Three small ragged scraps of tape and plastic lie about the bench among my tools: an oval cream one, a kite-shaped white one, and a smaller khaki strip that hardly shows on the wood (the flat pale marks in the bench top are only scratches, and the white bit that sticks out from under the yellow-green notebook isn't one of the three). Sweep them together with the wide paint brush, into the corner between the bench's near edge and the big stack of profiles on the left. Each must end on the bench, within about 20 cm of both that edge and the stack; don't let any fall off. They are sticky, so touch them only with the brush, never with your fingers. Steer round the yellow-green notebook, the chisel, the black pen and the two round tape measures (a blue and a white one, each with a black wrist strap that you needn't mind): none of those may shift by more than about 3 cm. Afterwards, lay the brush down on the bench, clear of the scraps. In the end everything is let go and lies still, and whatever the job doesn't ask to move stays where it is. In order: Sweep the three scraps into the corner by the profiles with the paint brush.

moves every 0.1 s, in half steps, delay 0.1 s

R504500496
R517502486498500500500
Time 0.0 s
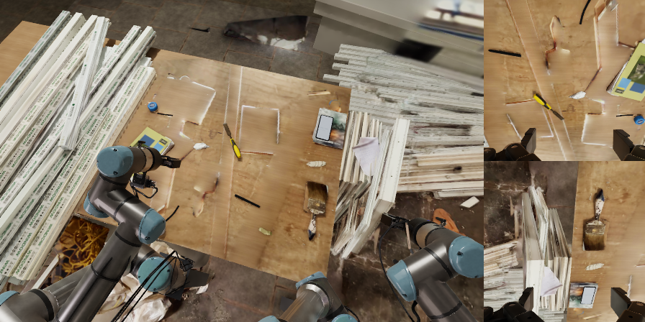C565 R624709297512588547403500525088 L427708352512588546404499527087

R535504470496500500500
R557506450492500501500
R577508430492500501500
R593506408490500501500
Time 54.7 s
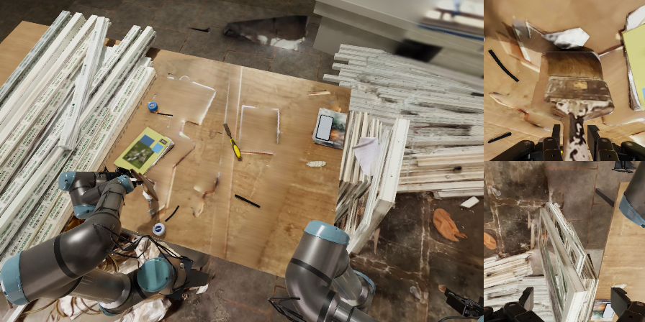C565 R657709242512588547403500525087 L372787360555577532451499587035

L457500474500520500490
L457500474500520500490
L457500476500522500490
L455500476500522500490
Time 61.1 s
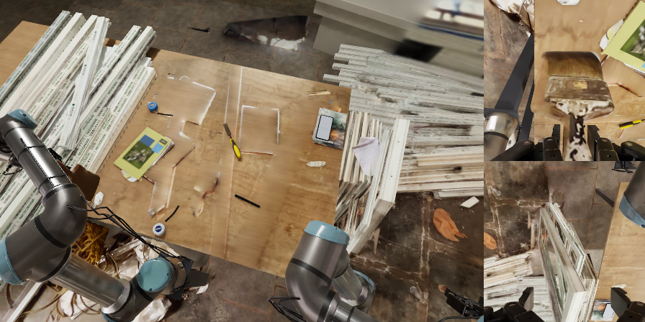C565 R657709242512588547403500525087 L318738348564577492513499599035

L496512500
L498510500
L500508498
L500504498
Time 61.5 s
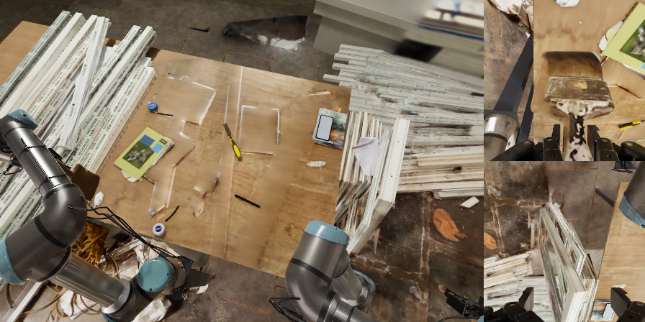C565 R657709242512588547403500525087 L318739348563577493512499599035

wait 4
L500498502
L503502512
L507506527496500504490
L511514547495500509490
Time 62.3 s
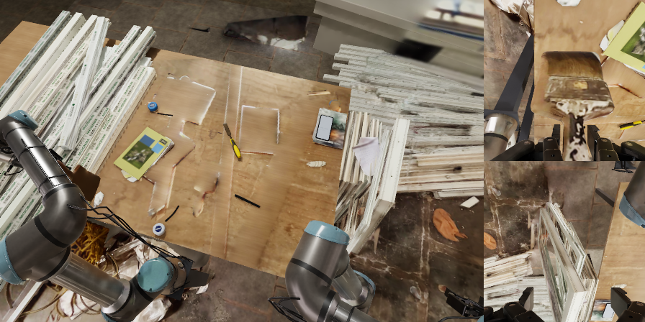C565 R657709242512588547403500525087 L318740348564577492513500599035

L517522571491500513490
L525530592490498517490
L534536613486498520490
L546542634486498523490
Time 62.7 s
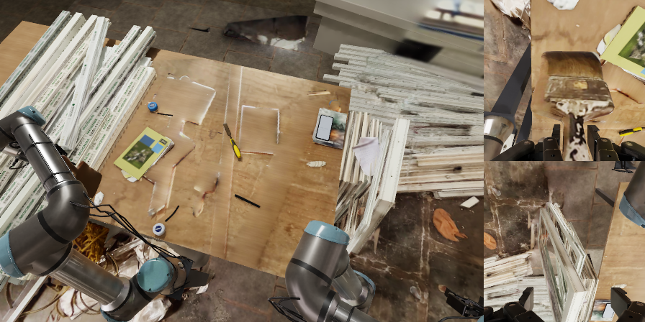C565 R657709242512588547403500525087 L320742355560579490512504599035

L558546653485496528490
L572550672485494532490
L589554688487492533490
L609558704489490535490
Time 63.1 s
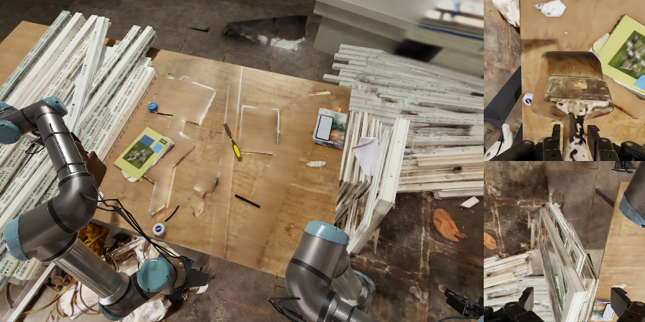C565 R657709242512588547403500525087 L326748373552584485510511599035

L630560716492488539490
L605546668495492531490
L624546676497490530490
L645548684499488532490
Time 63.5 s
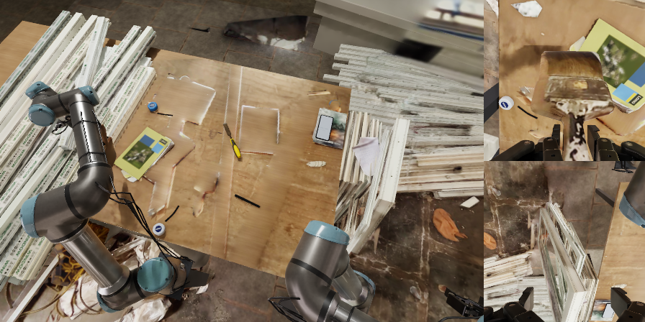C565 R657709242512588547403500525087 L339755396539590483504517599035

L681552705503484534490
L651542666505486528490
L680544673507484527490
L709544678511480527490
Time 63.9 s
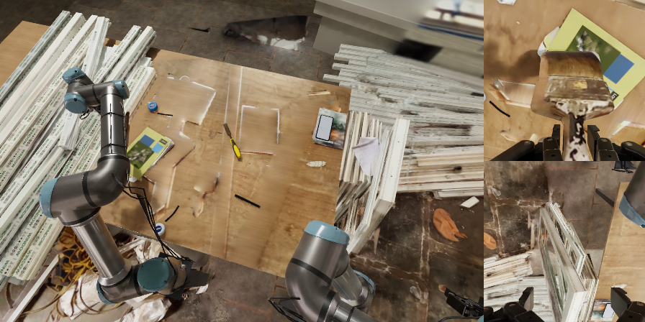C565 R657709242512588547403500525087 L357760418528595485497517599035

L673534639510484521490
L710536652514482523490
L745538654518478522490
L703530622516482517490
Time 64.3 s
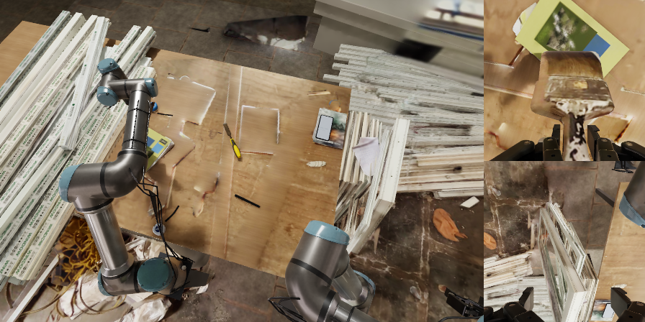C565 R657709242512588547403500525087 L379765436519598491488512599035

L744532628520478516490
L684522592515484511490
L731524599519480510490
L779526600525478508490
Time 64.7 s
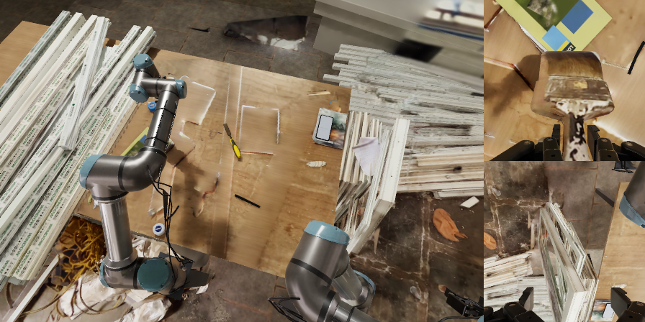C565 R657709242512588547403500525087 L406769451512599499480504598035

L735520579521480504490
L781522576524478502490
L710516551518484500490
L758516548522480498490
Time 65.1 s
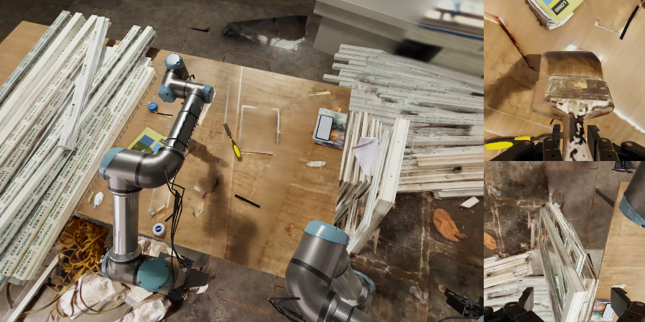C565 R657709242512588547403500525087 L435772461510599508471495596035

L698512532518484496490
L754512529521480494490
L803514516525476489490
L752510511519480490490
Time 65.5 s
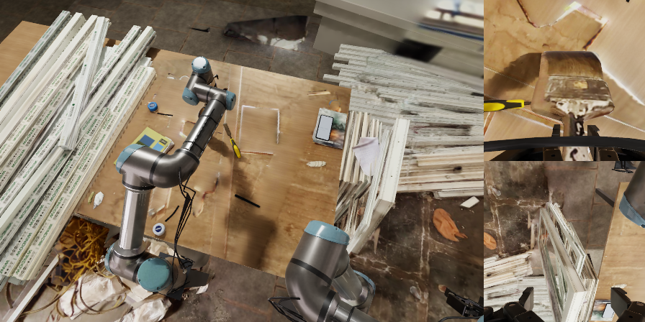C565 R657709242512588547403500525087 L463774466510598517464488592035

L793510495523478486490
L716506492517484488490
L757506476518482482490
L793506456520478478490
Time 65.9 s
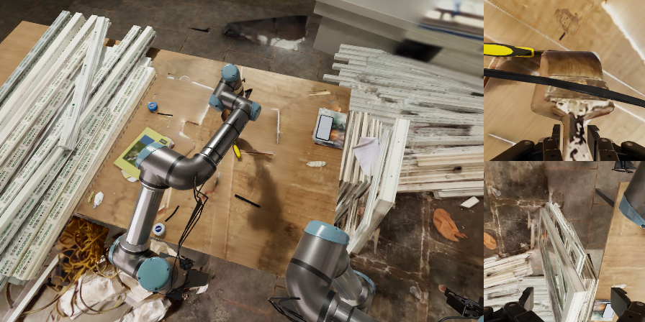C565 R657709242512588547403500525087 L495775467512596526455482588035

L741504460516482480490
L773502440516480476490
L700502452512486481490
L730500433512484477490
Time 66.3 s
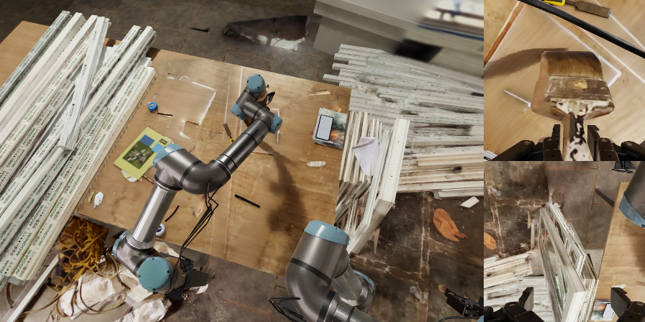C565 R657709242512588547403500525087 L526776462517592534447480582035

L754500412513482473490
L708500425510486477490
L728498407509484473490
L732498392509484469490
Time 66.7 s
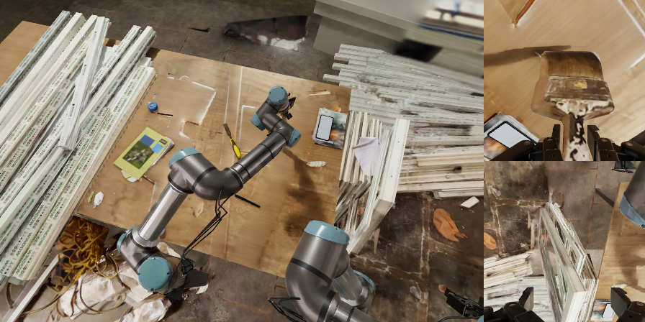C565 R657709242512588547403500525087 L553776453524589540440481578035

L684496411506488475490
L693496396505488473490
L690496388505488471490
L693494380503488470490
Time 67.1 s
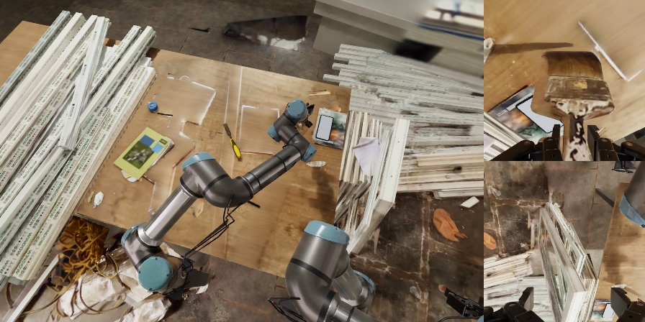C565 R657709242512588547403500525087 L577776442531585544434486574035

L688494374503488470490
L671494380501490472490
L644494393500490476490
L614496412500492480490
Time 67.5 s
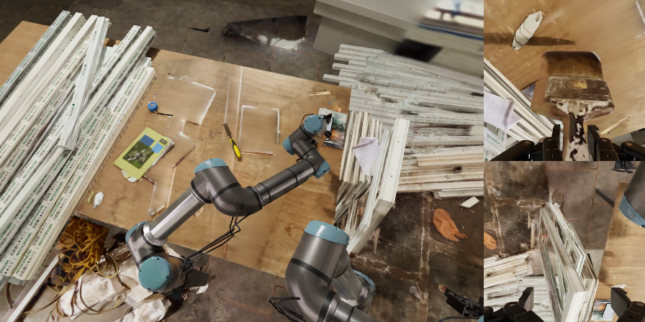C565 R657709242512588547403500525087 L599775428538580547429493570035

L582496435498494484490
L552498459499496490490
L532498477499498494490
L517498488
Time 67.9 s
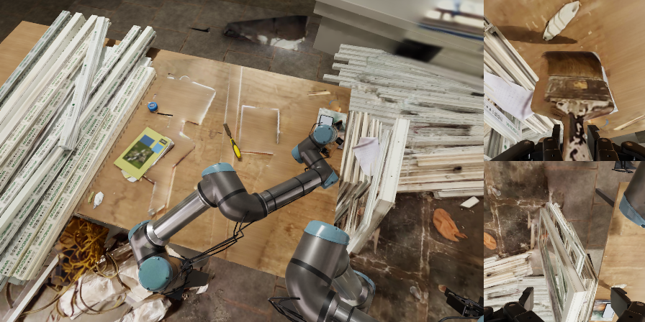C565 R657709242512588547403500525087 L610775419542577547427498568035

L509498493
L506498497
L504498498
hold
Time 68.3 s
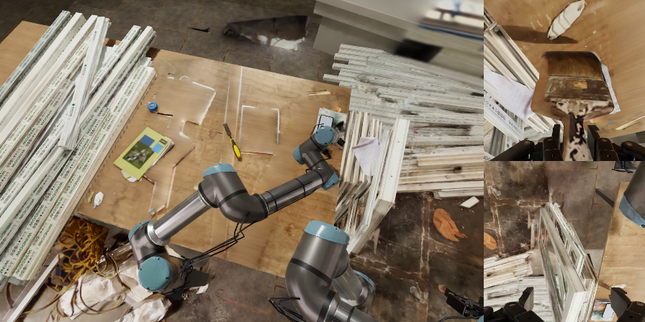C565 R657709242512588547403500525087 L611775418543577547427499568035

hold
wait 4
L502512504500502500490
L507524505500506500490
L509534509500508500490
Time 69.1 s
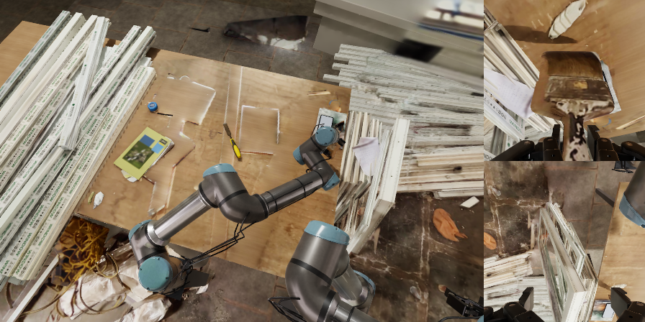C565 R657709242512588547403500525087 L612775418543577547427499568035

L511540511500508500490
L513544511500508500490
L513546511500508500490
L513546511500510500490
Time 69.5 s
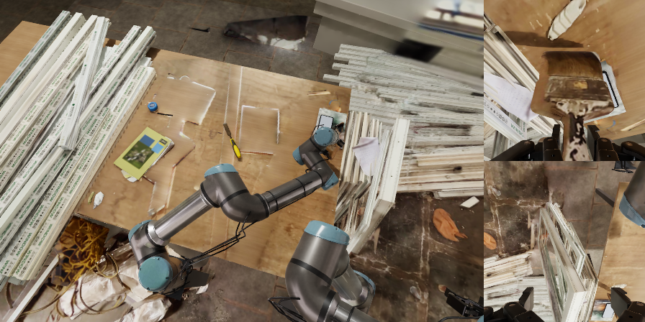C565 R657709242512588547403500525087 L613780419544577546429499570035

L511542509500508500490
L507536505498506500490
L502530502
L494522497
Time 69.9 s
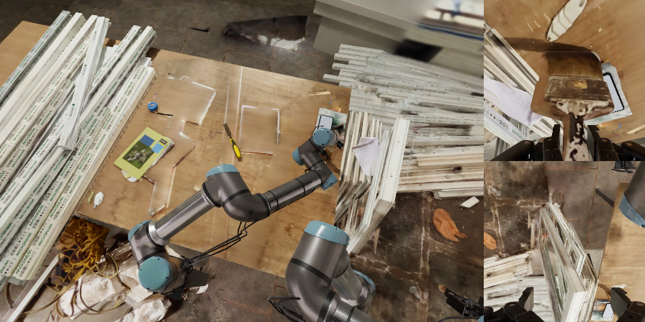C565 R657709242512588547403500525087 L614785420546577544431499573035

L489514491
L478510482500502500490
L472502477
L467498469500506500490
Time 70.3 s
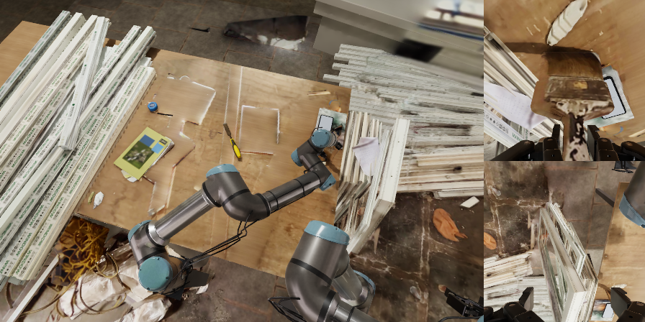C565 R657709242512588547403500525087 L613787419546577544432500573035

L466498465500506500490
L464498463500508500490
L464498463500508500490
L464498463500506500490
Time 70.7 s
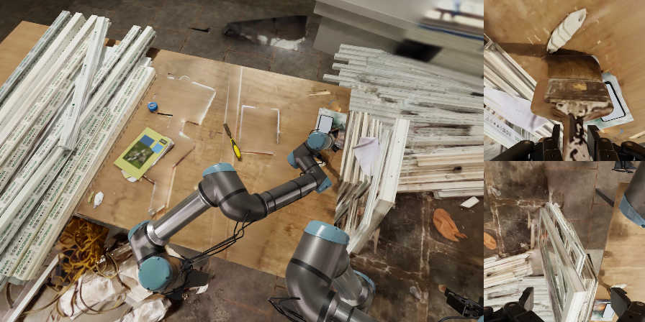C565 R657709242512588547403500525087 L609787415547577543433499574035

L464498463500506500490
L464496463500512500490
L464496463500518500490
L464496463500524500490
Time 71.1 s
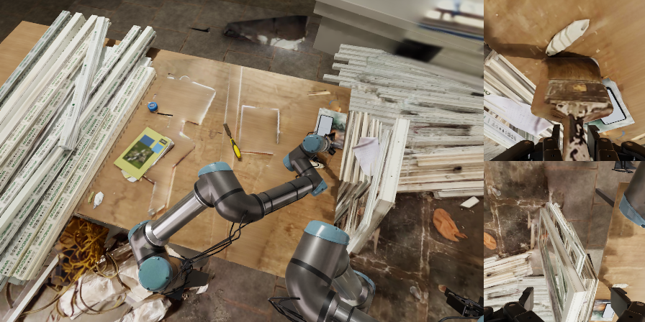C565 R657709242512588547403500525087 L605787411549577541436499576035

L462496466500528500490
L461496468500528500490
L459496470500528500490
L459496470500526500490
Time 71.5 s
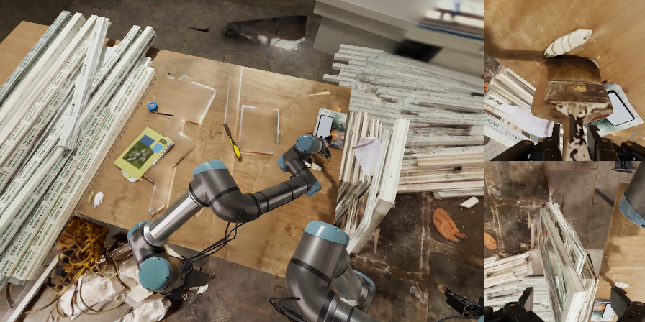C565 R657709242512588547403500525087 L601787407553577536444499583035

L457496470500526500490
L459496472500526500490
L457496474500524500490
L455496474500522500490
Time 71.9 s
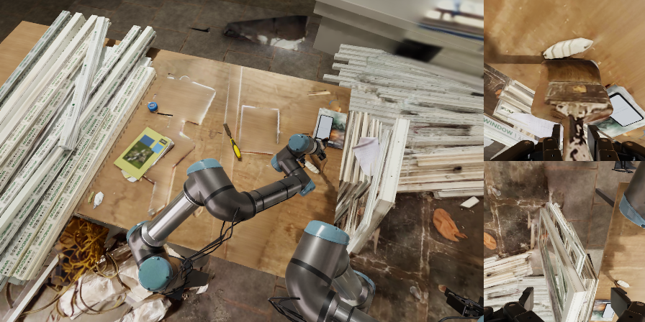C565 R657709242512588547403500525087 L597788403556577530453499588035

L453496477500520500490
L453496477500520500490
L453496477500518500490
L453494477500518500490
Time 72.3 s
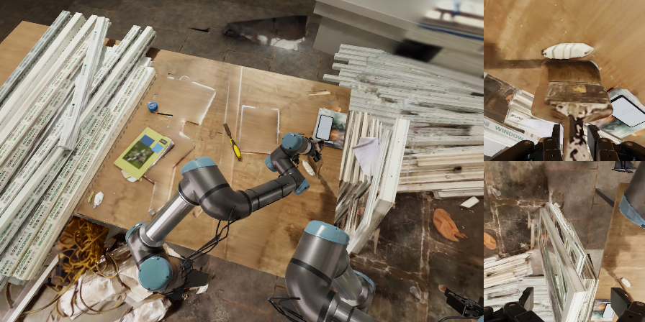C565 R657709242512588547403500525087 L591788401558577525461499592035

L454494479500518500490
L454494481500516500490
L452494483500516500490
L452496483500514500490
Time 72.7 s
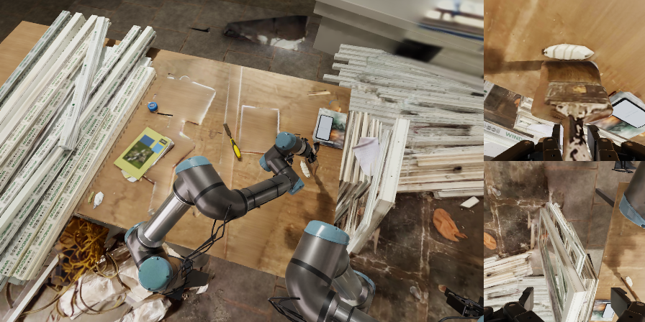C565 R657709242512588547403500525087 L586787398560577521468499595035

L450496483500514498490
L450496483500514498490
L450496485500514498490
L450496485500512500490
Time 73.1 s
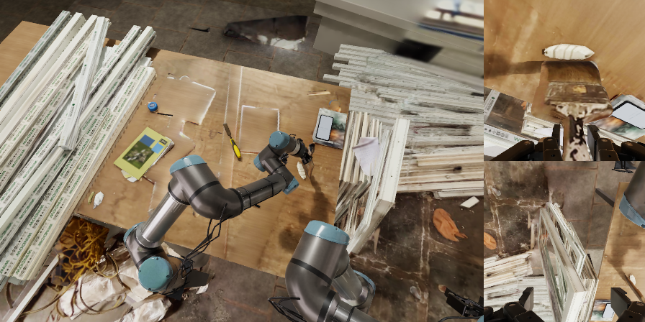C565 R657709242512588547403500525087 L580787396561577517474500597035

L452496485500512500490
L450496487500512500490
L450494487500510500490
L451494489500510500490
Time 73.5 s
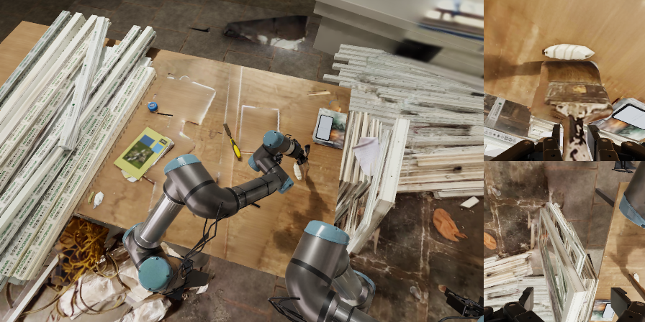C565 R657709242512588547403500525087 L575788394562577514479500598035

L449494489500510500490
L449496489500508500490
L449496489500508500490
L449496489500508500490
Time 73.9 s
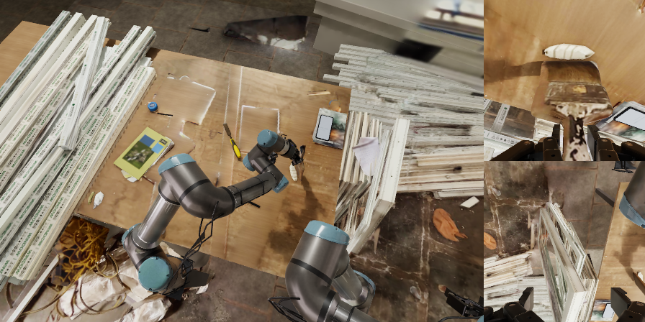C565 R657709242512588547403500525087 L569787393562577511483500598035

L451496489500508500490
L451496489500508500490
L451496491500508498490
L449496491500506498490
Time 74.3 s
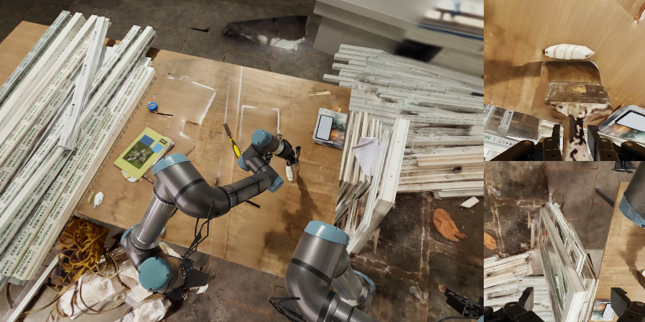C565 R657709242512588547403500525087 L563787392563577509486500599035

L449496491
L449496493500506500490
L449496493
L449496493
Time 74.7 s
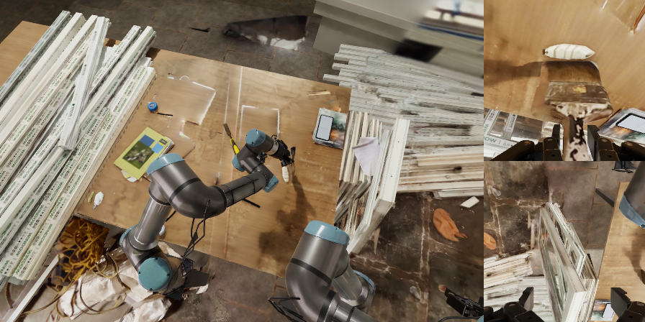C565 R657709242512588547403500525087 L557787391563577508488500599035

L449496493500506500490
L449496493
L449496493
L447496493
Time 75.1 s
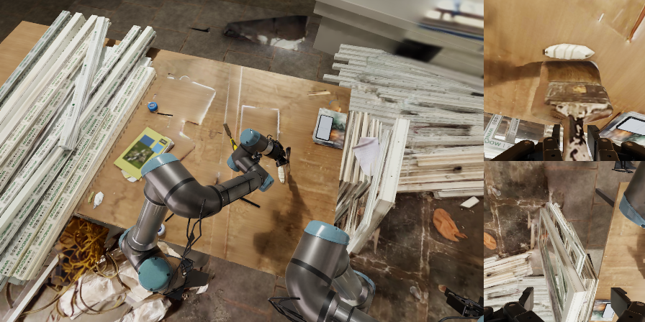C565 R657709242512588547403500525087 L552787390563577506490500600035

L447496493500504500490
L447496493
L447496493
L447498493
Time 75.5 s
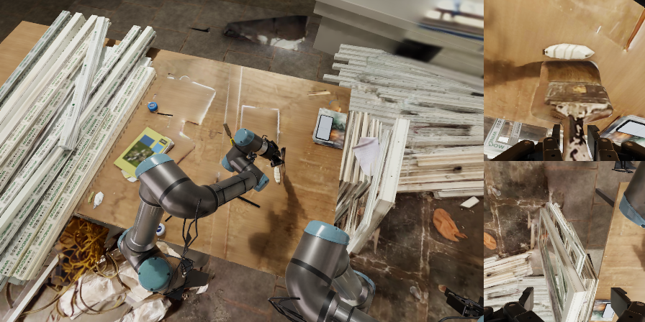C565 R657709242512588547403500525087 L546787390563577506491500600035

L449498493500504500490
L449498495
L449496495
L449496495
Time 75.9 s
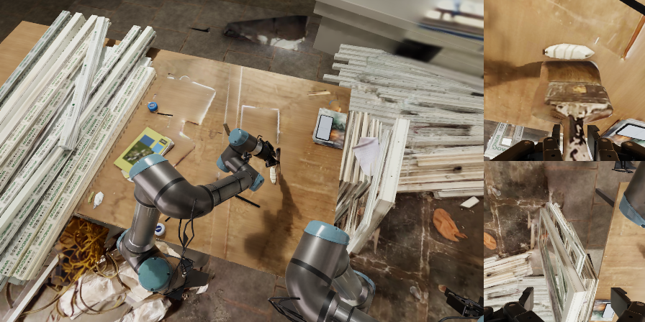C565 R657709242512588547403500525087 L540787389563577505493500600035

L449498495
L447498495
L447498495
L447496495
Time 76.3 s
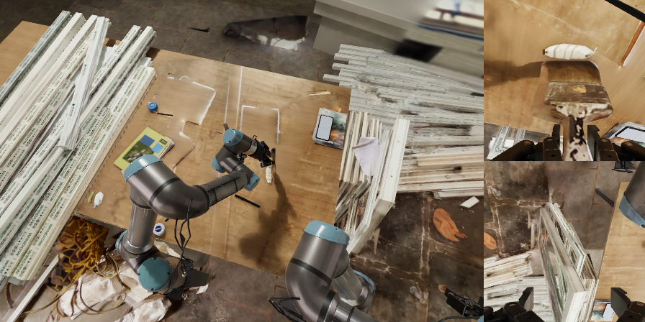C565 R657709242512588547403500525087 L534787389563577504493500600035

L449496495
L449496495
L449496495
L449496495
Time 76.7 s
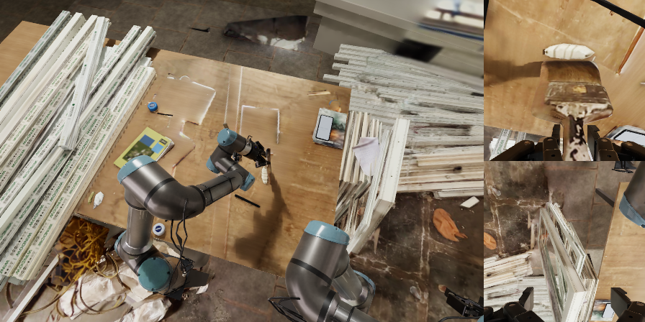C565 R657709242512588547403500525087 L528787388563577504493500600035

L449498495
L449498495
L449498495
L447498495
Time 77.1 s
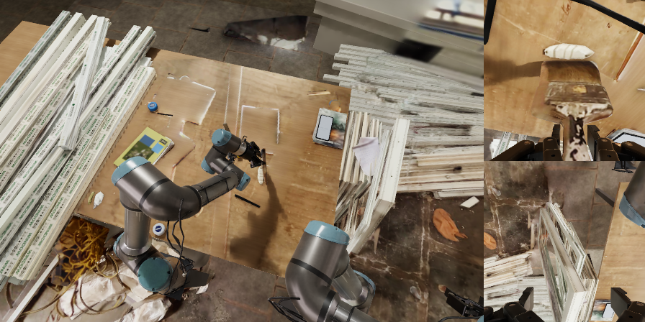C565 R657709242512588547403500525087 L522787388563577504493500600035

L449496495500498498490
L449496495
L449496495
L449496495500496500490
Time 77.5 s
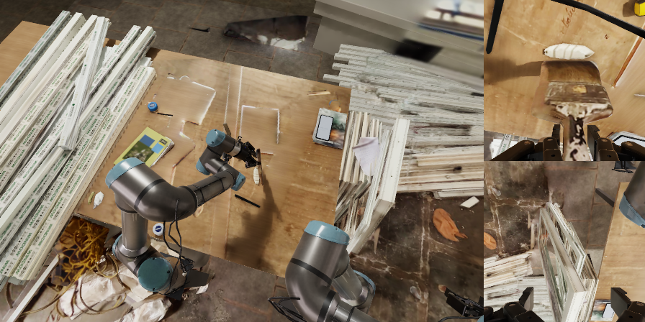C565 R657709242512588547403500525087 L516787387563577505493500600035

L449498495
L447498495
L447498495500496500490
L447498495
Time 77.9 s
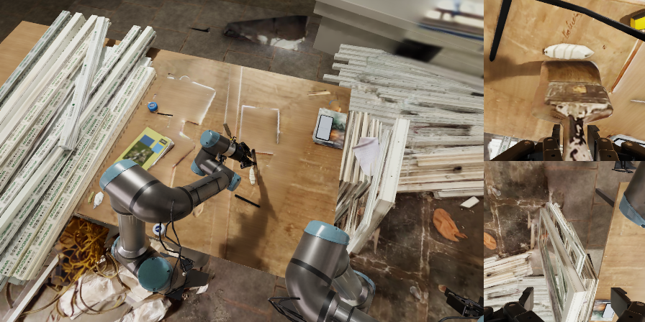C565 R657709242512588547403500525087 L510787387563577506491500600035

L449498495500496500490
L449498493500496500490
L449496493500494500490
L449496493
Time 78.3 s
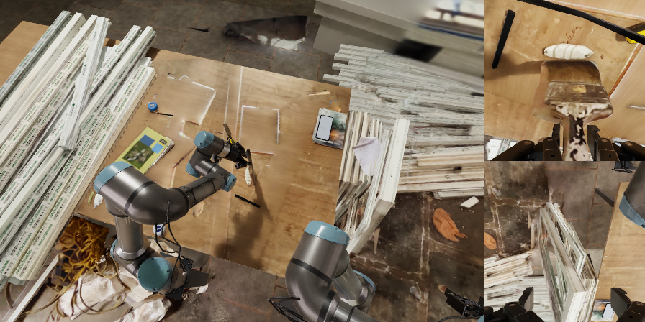C565 R657709242512588547403500525087 L504787387563577507490500599035

L449496493500494500490
L449498493
L449498493502494500490
L449498493
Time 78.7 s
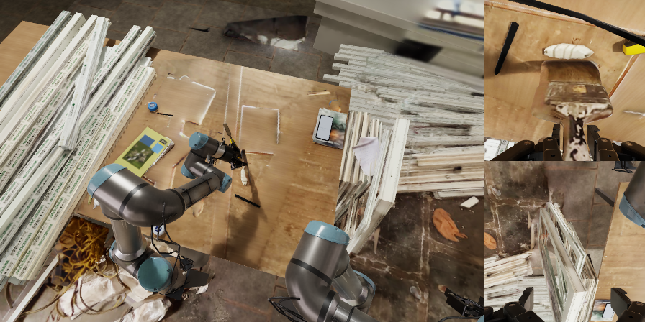C565 R657709242512588547403500525087 L498787386563577508487500599035

L449498493500494498490
L449498493
L449498491500494498490
L449498491
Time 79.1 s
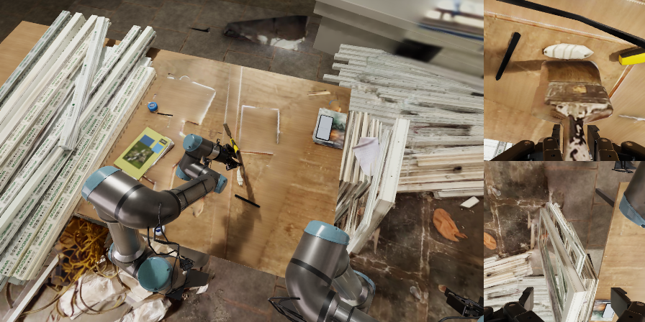C565 R657709242512588547403500525087 L492787386563577510485500599035

L449498491500494500490
L451498489500494500490
L451498489500494500490
L449498489500494500490
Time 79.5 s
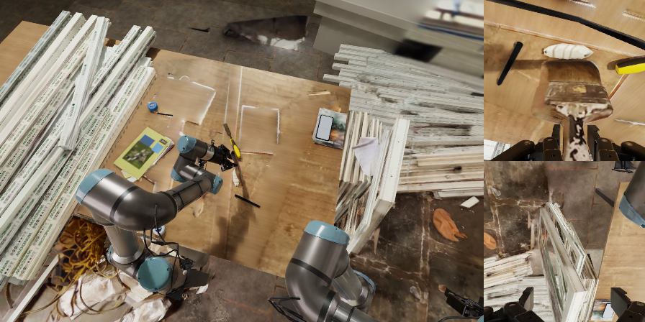C565 R657709242512588547403500525087 L486787385563577511483500599035

L451498491500494500490
L451498491500494500490
L451498489500494500490
L451498489500494500490
